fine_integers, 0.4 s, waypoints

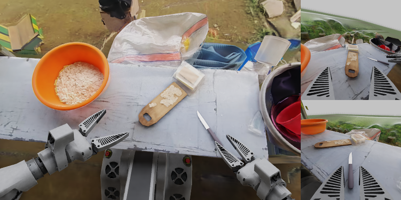R 351 -317 58, 73 48 -49, 55 -84 -1, 45. L 371 89 158, 64 -63 -45, -61 -77 20, 119. Camera 240 -76 767, 35 7 -94, 8 -100 -4
35078,-31713,5844,-23811,-7043,-13892,4467,37091,8886,15777,22273,-6235,12494,11943

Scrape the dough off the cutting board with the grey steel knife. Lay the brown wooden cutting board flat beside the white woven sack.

35252,-31834,5674,-23788,-7123,-13831,4556,39628,2436,10298,24105,-8820,10317,11922
